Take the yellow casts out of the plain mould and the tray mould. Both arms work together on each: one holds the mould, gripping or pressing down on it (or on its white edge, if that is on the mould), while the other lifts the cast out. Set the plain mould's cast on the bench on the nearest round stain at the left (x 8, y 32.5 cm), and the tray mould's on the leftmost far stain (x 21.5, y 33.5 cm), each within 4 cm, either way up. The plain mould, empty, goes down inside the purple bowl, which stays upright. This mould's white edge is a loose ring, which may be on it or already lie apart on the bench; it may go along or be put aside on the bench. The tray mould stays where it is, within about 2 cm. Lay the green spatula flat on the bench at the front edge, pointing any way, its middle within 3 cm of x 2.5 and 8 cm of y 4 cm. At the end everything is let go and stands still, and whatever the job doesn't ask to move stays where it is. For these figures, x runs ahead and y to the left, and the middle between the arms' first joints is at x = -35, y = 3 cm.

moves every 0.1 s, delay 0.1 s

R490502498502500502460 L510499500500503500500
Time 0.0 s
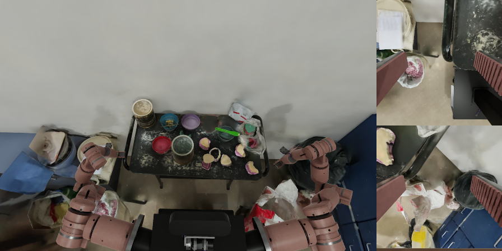C560 R620796366503595531577478560081e648767316 L396797371501596528600499499082e371770324

R481505496504500504460 L520496501501505500500
R464508493508501509460 L538493502502510499500
R450510491512502512460e493524473 L553491502503514499500e508487520
R441513488514502514462e492528462 L562490502503516499500e510482525
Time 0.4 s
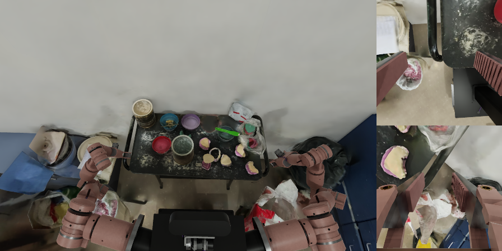C560 R605798366492590543582481554025e646772311 L412795371505595529599499486081e377768329

R438515487511500515475 L563490501503518500500
R464510489507500509494 L538493502503510500500
R466509488510500507500e583367554 L539493502503510499500
R453514485514501509500e527408555 L557491501502515499500e522481521
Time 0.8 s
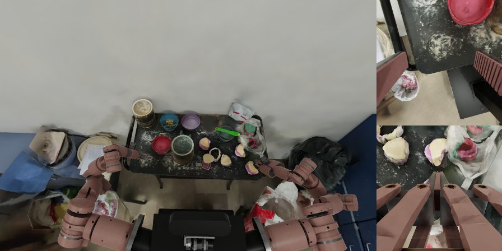C560 R586800364480581555585487550000e653770306 L430792371511594531595499469082e384763336

R433518478518502516500e487480524 L567489502502517499500e528477524
R419519473521501520500e467533488 L565490504503516500500
R407518469521499522500e455564458 L568492504503514500500
R401516468521498523500e448572437 L568493504502513499500
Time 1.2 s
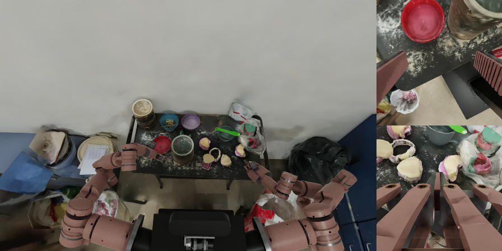C560 R566806364473563573590490542000e650766308 L460789371519593530584500446082e399756344

R410516472516498519500e448561438 L567495505501513499500
R422517475511498513500e450545448 L567496507501511500500
R444520484503499506500 L567496507500510500500
R457520495 L568497506500511499500
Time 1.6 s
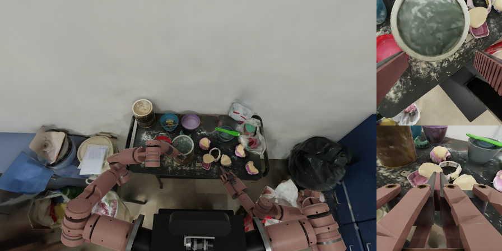C560 R536812358463544582591499542000e632784293 L489788373524593527574501433082e417748346

R467516498 L567497507501511499500
R476513498 L567497506500510500500
R488508498 L559504506500509500500e545482486
R497503497 L551511506500508499500e539488483
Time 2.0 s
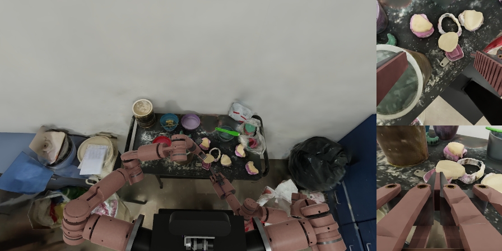C560 R525817359462544582591500542000e622787290 L516789375528593523562501422081e434740343

R500502497 L536528505500505499500
R500502497 L524538506500504500500
R500503497 L508549506
R500503497 L500553506
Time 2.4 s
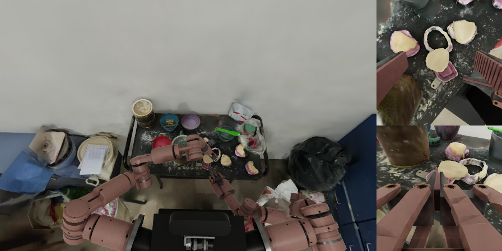C560 R525817359462544582591500542000e621787290 L527802377530593521557500418081e443739338

R500501498 L497543504
L497529502
L500513501
L500503500
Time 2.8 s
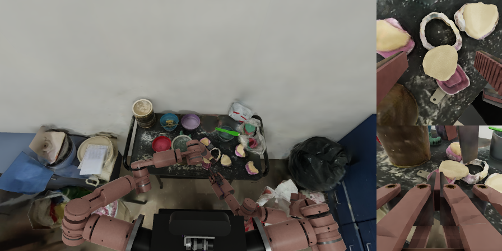C560 R525817358462544581591500542000e621787290 L526819379529593521558500418081e442746336

hold
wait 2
R497505506 L501506501500499499495
R494509512 L501514502500499500495
R494512513 L501517501
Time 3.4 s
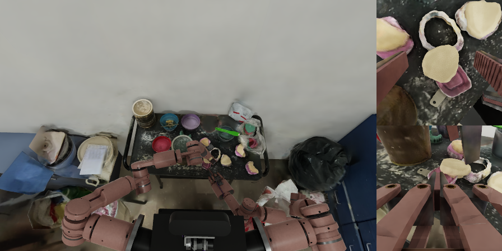C560 R524819359462544581590500543000e620787291 L527820380530593521558500418080e442746336

R495513512 L502515500500499500500
R497512508 L501514500
R498512504 L500513500
R499507502 L500507500
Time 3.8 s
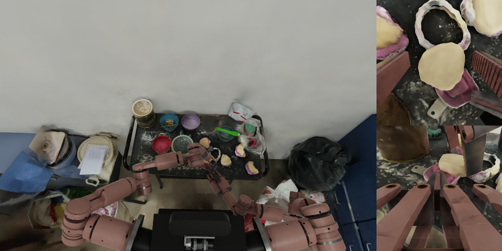C560 R522824363462544581590500543000e619787292 L527826380530593522559500419078e444748334

L500502499
hold
hold
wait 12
L500500500500500500460
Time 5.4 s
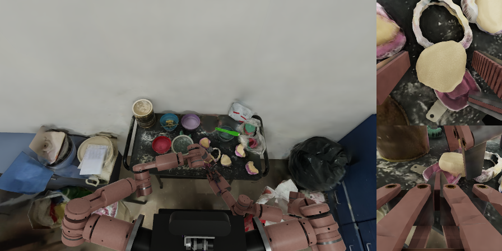C560 R522825364462544581590500543000e619787292 L527827380529593522559500419078e444748334

L500500500500500500460
L500500500500500500460
L500500500500500500460
L500500500500500500460
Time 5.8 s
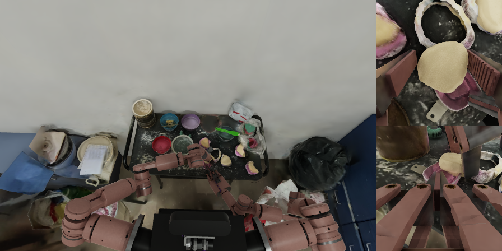C560 R522825364462544581590500543000e619787292 L527827380529593522559501419063e444748334

L500500501500500500460
L500493501
R500501500 L500485500
L503480500
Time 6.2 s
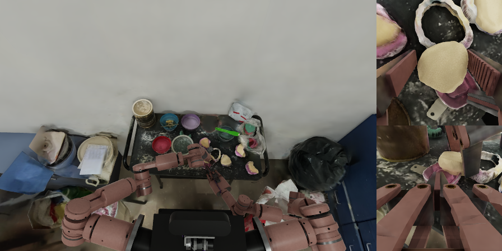C560 R522825364462544581590500543000e619787292 L528825379530593522558500419063e444747334

L504478501
L503486501
L501496501
hold
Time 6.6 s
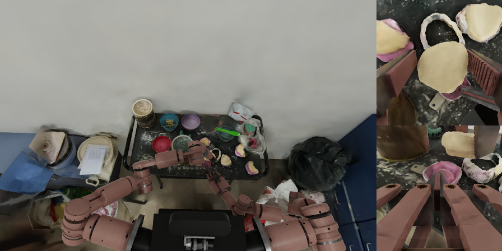C560 R522825364462544581590500543000e619787292 L528819380529593522558501419063e444744335

hold
R502491498 L500489500
R504482496 L501478500
R509479499500497500500 L501459501
R514480502499495499500 L501445501
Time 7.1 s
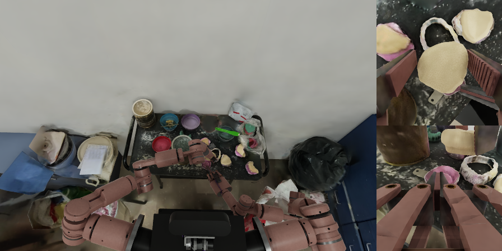C560 R523821363461545581590500543000e622785295 L528812379529593521558500419063e444742336

R531478512496490495500 L495442504
R545476520492485493500 L487445505
R552473530492482492500 L474457508501501498490
R551474534493480491500 L465467510502501498490
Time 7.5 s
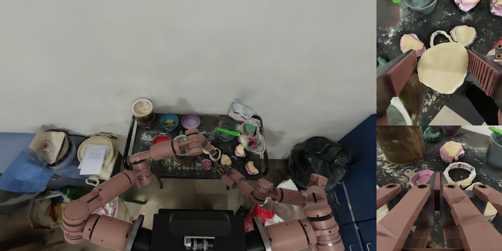C560 R538811367448557563578500563000e643766313 L523787381531592522557500418063e441734341

R535483526497490494500 L476485507
R523490528497490493540 L469493508501501499490
R510492522496489495540 L474497506e483515503
R517489531496491494537 L463498511500500499490e476519503
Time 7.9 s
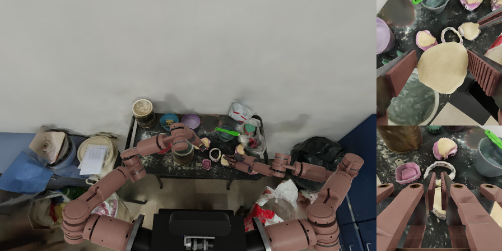C560 R548807376443565550565498576017e658740324 L511783384532592523557501418063e431736346

R512491524496489495517e503475506 L476497505
R510489539497490494505e492491509 L461501511500500499490
R503493533497489494500 L471501506
R498489542495484494500 L459502511501500500490
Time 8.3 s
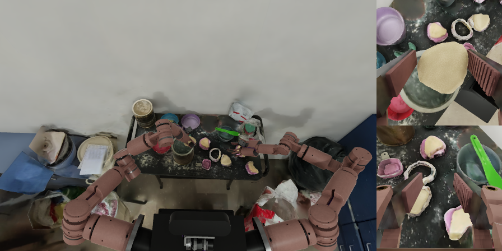C560 R554803390443574535549497587043e656730329 L496783388533592522557500418063e420742348

R499493531496487495500 L472500507
R494491537497491498500 L460504513
R499497551497490495500 L445504517501502499490
R496496543498495498500 L433509522
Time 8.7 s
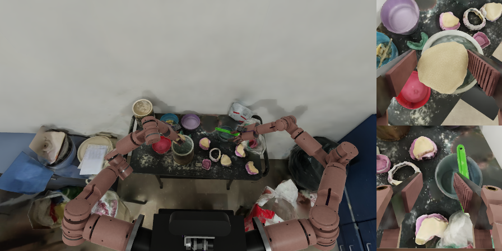C560 R556802408445581520531498595043e643732338 L479783394535591523554501416063e407746348

R494499528 L435512523500500501490
R498501514 L436515525500500503490e462504494
R499500503 L436516526500501503490
L439518525500501503490
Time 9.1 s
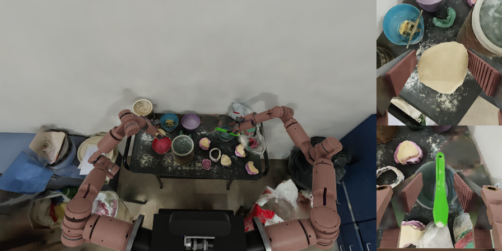C560 R554801415444581519531499595043e631732343 L455788403533592523552502415063e390748347

L440520525500500503490
L453530521500500502490
L465540518500499502490
L482553511
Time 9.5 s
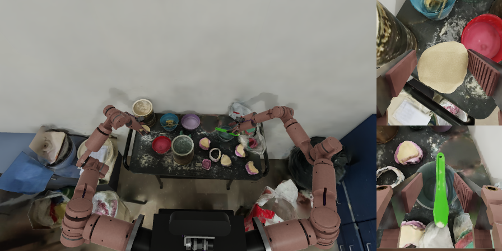C560 R554801415444581519531499595043e631732343 L433798414530592523551505414063e379749344

L494561506
L501554502
L502544500
L501530500
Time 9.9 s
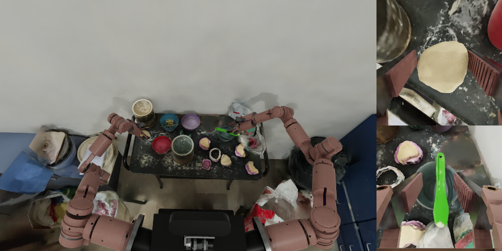C560 R554801415444581519531499595043e631732343 L430821417529593523552505415063e379756340

L500519499
L500509500
L500503500
hold
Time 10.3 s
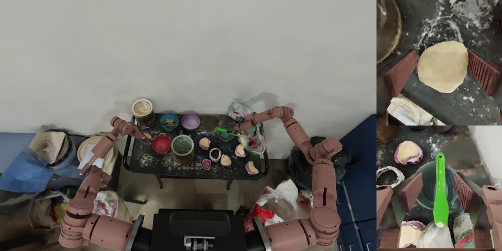C560 R554801415444581519531499595043e631732343 L431828417529593523552505415063e381759339

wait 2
R496508502500499500495 L500501500
R493516505500499500495 L500503500
R493519504 L500502500500501500514
R494519503 L500501500500501500513
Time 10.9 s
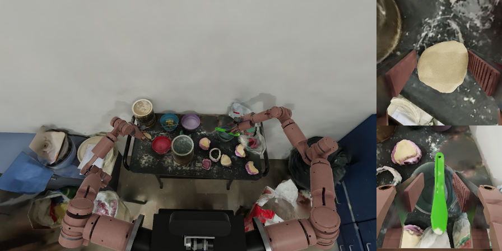C560 R552806417444581518530499595039e627734343 L430828417529593523551505414063e381759339

R497518502 L500500500500500500511
R498516500
R500509500500500500493
R500502500500499500493
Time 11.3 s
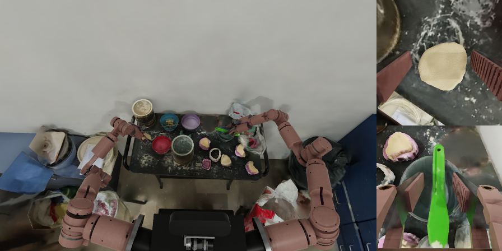C560 R551812417444581518530499595037e623736343 L430828417529593523551505414074e381759339

R500500500500500500485
R500500500500500500485
R500500500500500500485
R500500500500500500486
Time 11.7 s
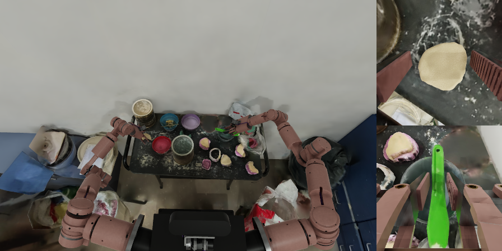C560 R551812417444581518530499596024e623736343 L430828417529593523551505414074e381759339

R500500500500500500493
R500500500500500500493
R500493500500500500493 L498488499
R500485500 L496476499
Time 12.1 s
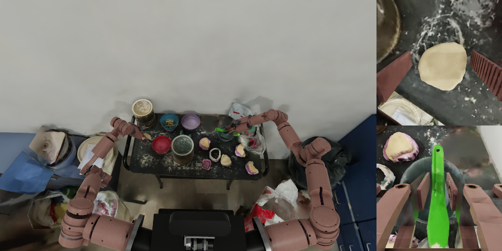C560 R550811417443581518529500596023e623736343 L431827416530593522551504414074e380758339

R500482500 L495472500
R500482500 L495472499
R501490500 L497483500
R501497501 L499495501
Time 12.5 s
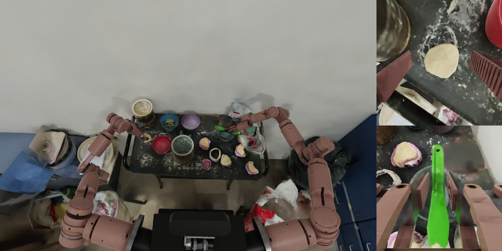C560 R550804417443580518529499596023e625733344 L429816416530593523551505414074e378755340

hold
hold
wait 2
R494501490
R489502480
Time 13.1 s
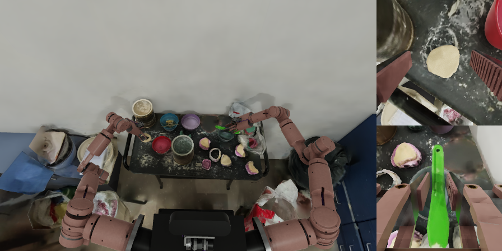C560 R549804416443580518530499595023e627734343 L429816416530593523551505414074e378755340

R481505464500498500490
R474506451
R470507442500498499490
R467508439500497499490
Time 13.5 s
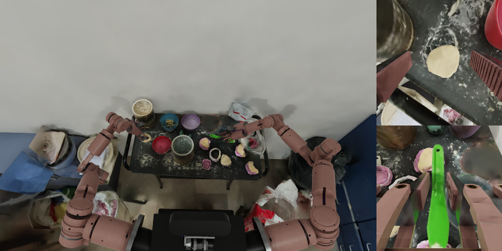C560 R538806397443581517529500596016e633736341 L429816416530593523551505414074e378755340

R466507438501497500490e502510496
R466506438501497500491e496513497
R465506439500497500493
R500500500500500500500
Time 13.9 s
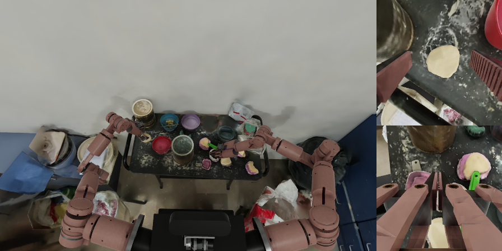C560 R524810372444581516527499596000e634738339 L429816416530593523551505414074e378755340

R500500500
R494502489
R493500489
hold
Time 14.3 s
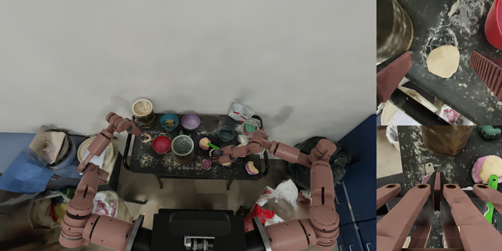C560 R523810371444581516527499596000e633738340 L429816416530593523551505414074e378755340

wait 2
R505501511502502499540
R510502521505505499540
R517503537510510498533
R523504549513514497514
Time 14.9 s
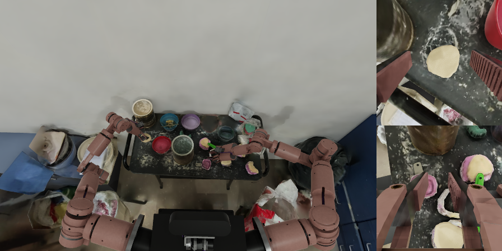C560 R526810378446580525533493594033e634738340 L429816416530593523551505414074e378755340

R519503539510511498500
R513502527507507499500e502509496
R507501513504504499500e501508497
R501501502
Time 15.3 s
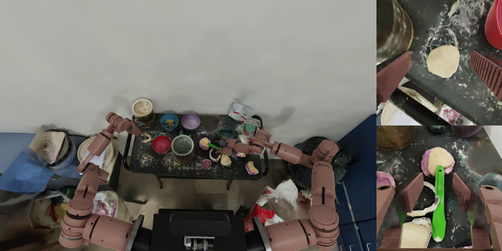C560 R534812393454577543546479586041e635739339 L429816416530593523551505414074e378755340

hold
hold
hold
R499509503500499502493
R498519506500499503493
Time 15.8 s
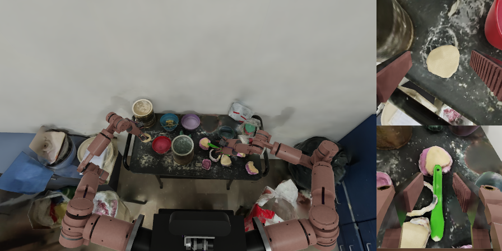C560 R534812395452576544546479586040e635741338 L429816416530593523551505414074e378755340

R500524505499500502495
R499523504499499502500
R500520503
R501518501
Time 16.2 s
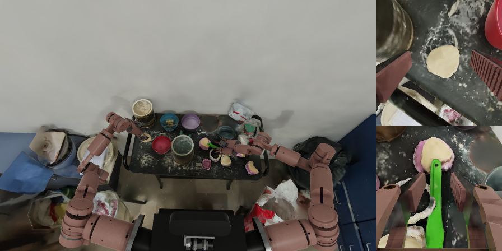C560 R534821397450575543546481587035e635745337 L429816416530593523551505414074e378755340

R500509500500500500492
R500503499500500500492
R499500500500500500483
R500500500500500500483
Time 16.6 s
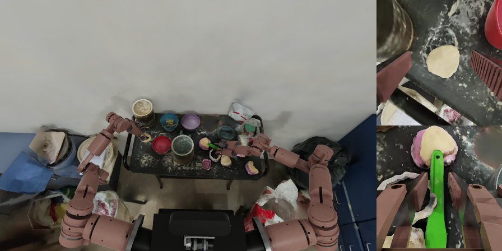C560 R534824397450575543546481587026e635747336 L429816416530593523551505414074e378755340

R500500500500500500485
R500500500500500500486
R500500500500500500492
R500500500500500500492
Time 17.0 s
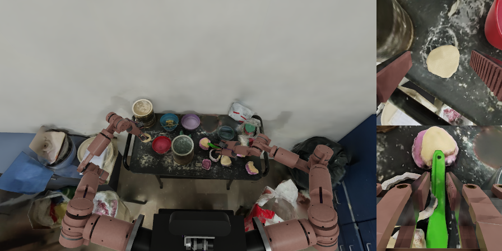C560 R534824396450575543545481587022e634746336 L429816416530593523551505414074e378755340

R500494501500500500492
R499488503
R499481502
R500475500e505494501
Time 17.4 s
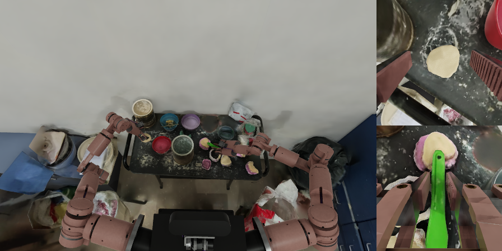C560 R533820396450576542545481587022e635745337 L429816416530593523551505414074e378755340

R501477500e505495501
R500481499
R500491499
R500497501
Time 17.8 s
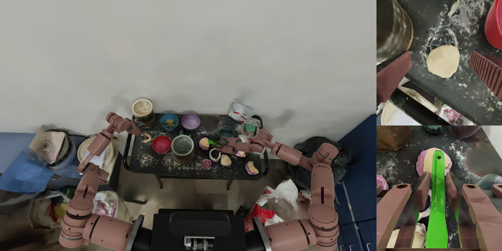C560 R533813396450575542545481587022e636743337 L429816416530593523551505414074e378755340

hold
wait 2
R494500490499499499490
R489501480499497498490
R478501464499494495490
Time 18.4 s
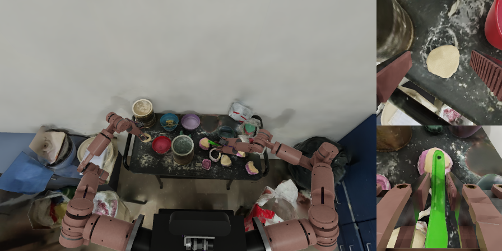C560 R532812393450577541544481588022e633742338 L429816416530593523551505414074e378755340

R471501451498493493490
R464499443497491493490
R463501439497490492490e455510504
R462505452498492494490e453514499
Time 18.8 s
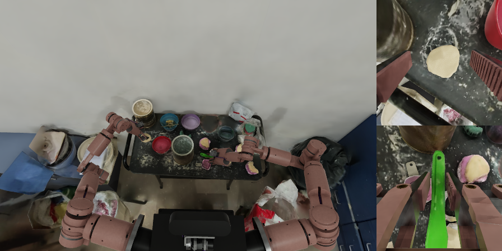C560 R519814370456584532531480593022e620743340 L429816416530593523551505414074e378755340

R461509465498495496490
R462515482499497497490
R459518493
R468519498
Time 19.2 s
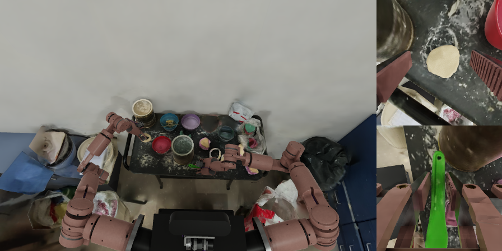C560 R502819362458586529526481595022e603748339 L429816416530593523551505414074e378755340

R476517499
R486516501
R494515502e493512492
R498508501500500500514e498509494
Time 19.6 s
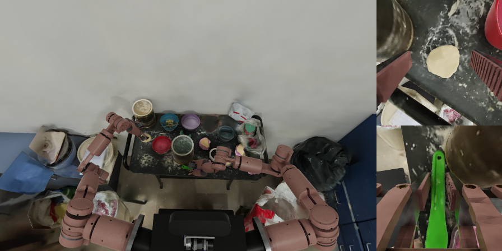C560 R495826363458586529525481595022e595751336 L429816416530593523551505414074e378755340

R499502499500501500509
R500500500500500500506
hold
hold
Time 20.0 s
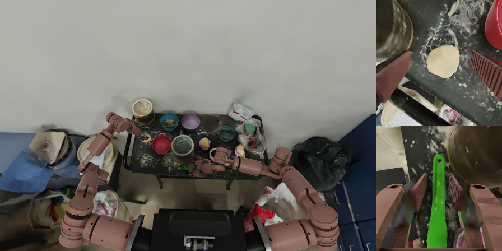C560 R495827362458586529525481595031e595753335 L429816416530593523551505414074e378755340

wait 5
R502490499 L505491497501500499507
R504479498 L510482493501500497507
R511472500500497498492 L518468487502502495505
R519470502499494497492 L525458482503502493500
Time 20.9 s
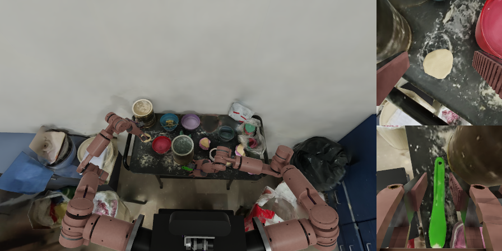C560 R496821361458587527524481595030e597750337 L433811413533592524550504414079e378755340

R538479512498485493483 L535458480504502492500
R556489520497477489485 L542461478504503492500
R565493525496475487487 L550469476504503492500
R566494525496474486491e520484507 L555476476504503492500
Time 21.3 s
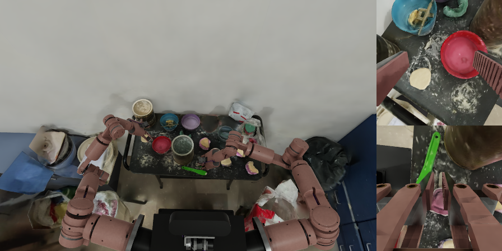C560 R514814365464593513493484598009e607741343 L448794405544586527549503413079e379757339

R566495525496474486493e511487505 L560483474503503493500
R565496524495473487500 L563487474503502493500
R560500523496479489500 L564492474503503493500
R556506520498485492500 L564495474503503493500
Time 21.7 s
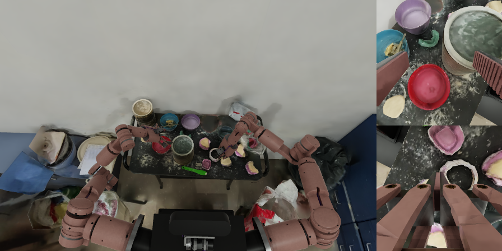C560 R546812376485599494449497586000e613734345 L476787392555578530546502411080e392763337

R540510514499492496500 L564499474502502493500
R527511509 L565502474502502494500
R513507504 L564505475503503494500
R503502500 L563508476503503494500
